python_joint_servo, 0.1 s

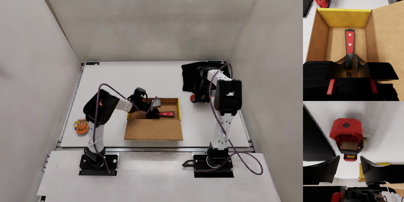R joints 0 123 91 -58 0 98, 412 -269 31, 1 0 -100, -99 15 -1, 69. L joints -32 116 54 17 50 36, 293 -25 21, -3 -89 -45, -100 3 1, 24. Camera -209 2 946, 54 2 -84, 1 -100 -2
right.servo_j([0.001, 2.147, 1.592, -1.009, -0.007, 1.718])
right.gripper.move(0.069)
left.servo_j([-0.567, 2.018, 0.941, 0.294, 0.867, 0.634])
left.gripper.move(0.024)

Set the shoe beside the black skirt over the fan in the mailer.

right.servo_j([0.001, 2.154, 1.598, -1.013, -0.007, 1.718])
right.gripper.move(0.070)
left.servo_j([-0.564, 2.031, 0.961, 0.293, 0.858, 0.635])
left.gripper.move(0.000)
